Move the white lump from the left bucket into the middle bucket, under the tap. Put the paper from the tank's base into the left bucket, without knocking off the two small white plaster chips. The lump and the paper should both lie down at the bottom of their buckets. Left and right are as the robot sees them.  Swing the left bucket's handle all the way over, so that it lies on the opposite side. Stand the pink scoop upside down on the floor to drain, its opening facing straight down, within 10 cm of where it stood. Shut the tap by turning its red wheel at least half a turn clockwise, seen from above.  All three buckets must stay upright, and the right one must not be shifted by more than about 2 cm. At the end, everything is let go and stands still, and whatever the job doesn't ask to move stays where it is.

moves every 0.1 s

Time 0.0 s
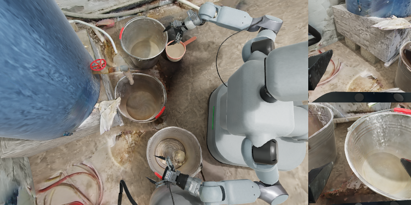C576 R522784421421557477473501596101e666739409 L497746229410528535537502593101e648757201

R512506507505499501500
R524511514511499502500
R527513514511500501500
R526511513511499501500
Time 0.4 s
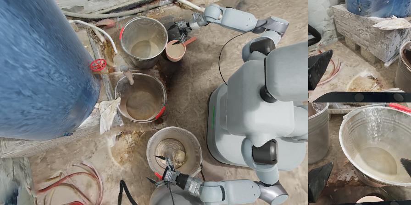C576 R530788426420558485472487595101e672737405 L497746229410528535537502593101e648757201

R528512515512499501500
R526512514510499501500
R526512513510499501500
R528514516512499502500
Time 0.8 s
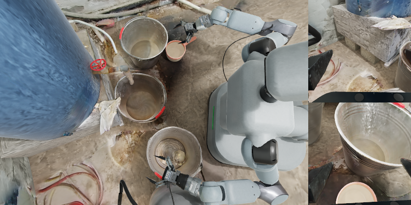C576 R541793431419559493470470591101e680735399 L497746229410528535537502593101e648757201

R526514514511500501500
R525517514511500501500
R525518514513499502500
R527521514512499501500
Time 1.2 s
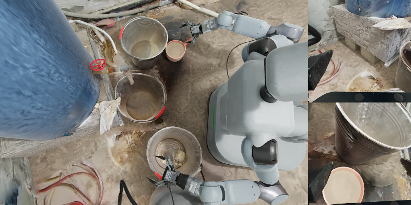C576 R551800437418557503470453583101e686733392 L497746229410528535537502593101e648757201

R526523513512499501500
R525525514513499501500
R520521510509500501500
R519521510509500501491
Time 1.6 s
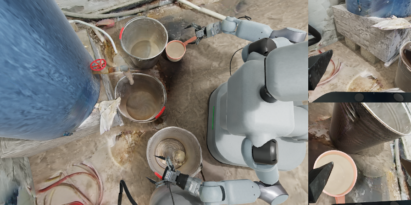C576 R560808442417555511469439573101e689733386 L497746229410528535537502593101e648757201

R521524511512499502491
R516519507508500501493
R514520508508500501492
R515523510512499502494
